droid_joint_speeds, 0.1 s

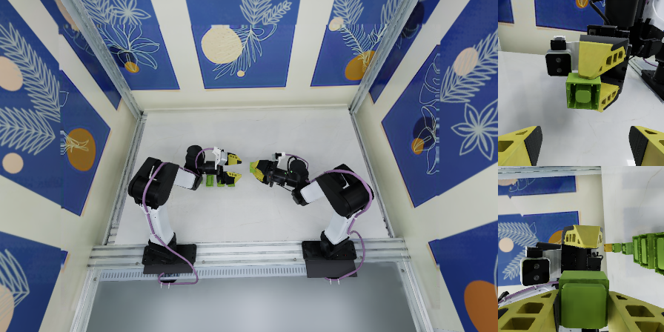R joints 28 101 26 70 -39 90, 301 -24 146, 39 92 -7, -9 -4 -100, 31. L joints -19 110 41 58 72 6, 305 31 139, -2 -100 -7, -99 2 10, 66. Camera -167 -5 965, 51 0 -86, -2 -100 -1

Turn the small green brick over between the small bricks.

[-0.01, 0.02, 0.01, 0.03, -0.02, 0.01, 1.00, -0.13, 0.00, 0.09, -0.12, -0.12, 0.09, 0.29]
